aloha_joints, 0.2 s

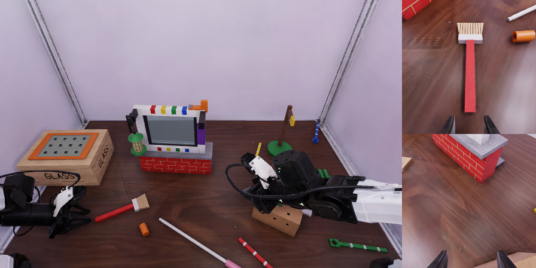R joints 49 70 36 -5 5 -1, 246 -146 131, 58 52 -63, 70 -71 7, 51. L joints 20 75 23 -30 50 79, 208 338 42, 35 -69 -63, -89 -45 0, 30. Camera -158 -20 663, 77 2 -64, 2 -100 -1
[0.348, 1.300, 0.396, -0.520, 0.870, 1.375, 0.32, 0.855, 1.225, 0.632, -0.095, 0.093, -0.011, 0.55]

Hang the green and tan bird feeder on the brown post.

[0.348, 1.300, 0.396, -0.521, 0.870, 1.375, 0.32, 0.975, 1.367, 0.729, 0.111, 0.278, 0.106, 0.61]
